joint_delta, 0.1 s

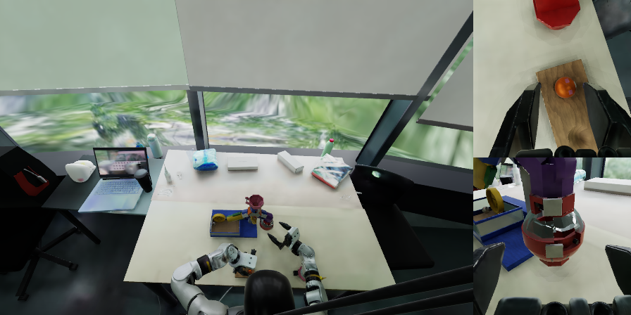R joints -36 -27 13 43 32 -14 49, 392 -92 66, 66 74 -7, 74 -67 -6, 81. L joints -53 52 -59 -13 -19 30 -56, 219 25 22, -14 -56 -82, -96 26 -2, 33. Camera -73 66 1016, 70 4 -71, 6 -100 0

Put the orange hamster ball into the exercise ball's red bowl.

R500500500500500500500501 L501498498499500502502495
